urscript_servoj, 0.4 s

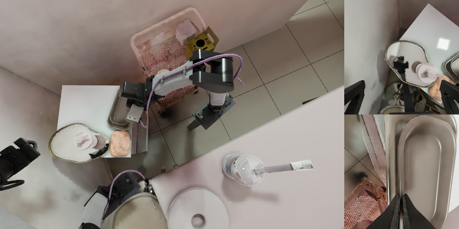R joints 48 103 54 -14 -9 -78, 245 -1 156, 19 43 -88, 75 52 41, 3. L joints 12 74 90 -80 7 12, 272 349 422, 45 -3 -89, -3 -100 1, 90. Camera 2 -3 969, 12 -14 -98, -65 -76 3
servoj([0.8328, 1.8009, 0.9396, -0.2434, -0.1516, -1.3594]) # right
rq_move(246) # right
servoj([0.2116, 1.2954, 1.5736, -1.3929, 0.1193, 0.2126]) # left
rq_move(0) # left

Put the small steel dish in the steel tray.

servoj([0.8328, 1.8009, 0.9396, -0.2435, -0.1493, -1.3564]) # right
rq_move(204) # right
